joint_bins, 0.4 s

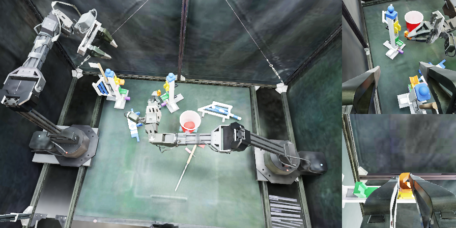R joints -1 54 -38 -91 82 17, 237 114 175, 99 11 -4, 4 4 100, 15. L joints 89 0 0 123 -99 -83, 327 291 340, -17 -83 -53, -98 20 0, 60. Camera -229 14 984, 42 2 -91, 8 -100 1

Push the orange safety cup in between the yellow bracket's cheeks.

126 122 141 126 127 134 0 128 128 128 128 128 128 255
